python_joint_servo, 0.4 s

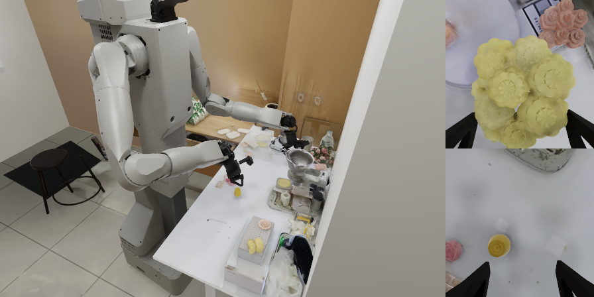R joints -46 -32 94 103 -88 -35 -46, 417 66 139, 32 28 -91, 66 -75 0, 60. L joints 4 21 9 -77 -28 46 55, 570 442 107, 38 -16 -91, -37 -93 1, 80. Torso joints -100. Base. Camera 890 -838 1026, -44 70 -56, 85 53 0
right.servo_j([-0.804, -0.550, 1.647, 1.791, -1.541, -0.610, -0.806])
right.gripper.move(0.060)
left.servo_j([0.071, 0.373, 0.161, -1.349, -0.483, 0.798, 0.952])
left.gripper.move(0.080)
torso.move(-0.100)
base.move(0.000, 0.000, 0.000)

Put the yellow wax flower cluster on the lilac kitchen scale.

right.servo_j([-0.720, -0.503, 1.621, 1.739, -1.473, -0.600, -0.805])
right.gripper.move(0.061)
left.servo_j([0.173, 0.350, 0.179, -1.237, -0.546, 0.750, 0.964])
left.gripper.move(0.039)
